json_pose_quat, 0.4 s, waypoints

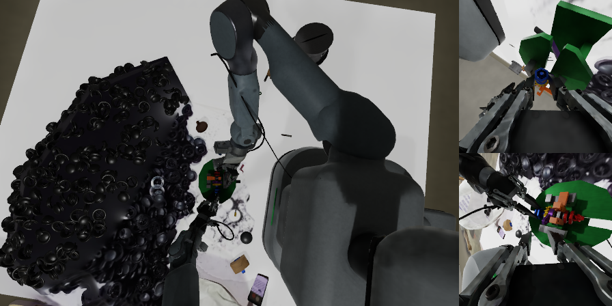R 256 -72 212, 11 63 -77, 37 -74 -56, 34. L 294 -20 173, -26 -80 -54, 82 11 -56, 26. Camera 246 -89 1187, 2 -12 -99, -99 -16 0
{"right": {"position": [0.256, -0.072, 0.212], "rotation": [0.320, -0.927, -0.161, -0.115], "gripper": 0.034}, "left": {"position": [0.294, -0.020, 0.173], "rotation": [0.127, 0.480, 0.733, -0.465], "gripper": 0.026}}

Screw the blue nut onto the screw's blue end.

{"right": {"rotation": [0.320, -0.927, -0.161, -0.116]}, "left": {"position": [0.297, -0.021, 0.171], "rotation": [0.030, 0.407, 0.734, -0.543], "gripper": 0.000}}
